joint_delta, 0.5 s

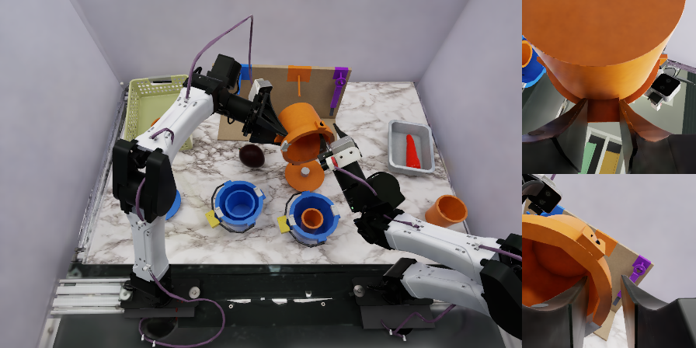R joints 39 66 22 61 15 -34, 320 -124 286, 88 37 29, 22 -86 46, 33. L joints -23 117 108 -53 73 -40, 321 -6 277, -24 -93 -28, 12 -32 94, 32. Camera -109 44 852, 49 -1 -87, -1 -100 0

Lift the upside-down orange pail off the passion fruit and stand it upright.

R502502498504506498467 L500500500500500500524
